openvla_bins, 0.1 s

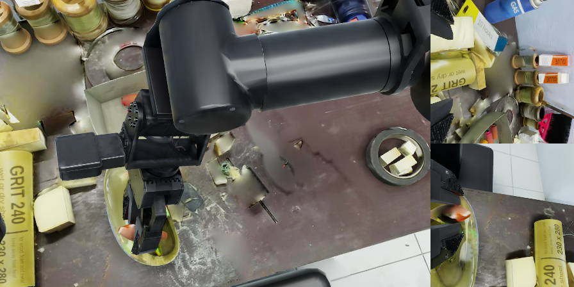R -124 138 648, -31 70 64, -34 -71 61, 28. L -376 85 627, 0 -61 79, 100 0 0, 82. Camera 767, 0 -31 -95

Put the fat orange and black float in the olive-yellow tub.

128 129 132 128 128 128 49 128 128 128 128 128 128 255
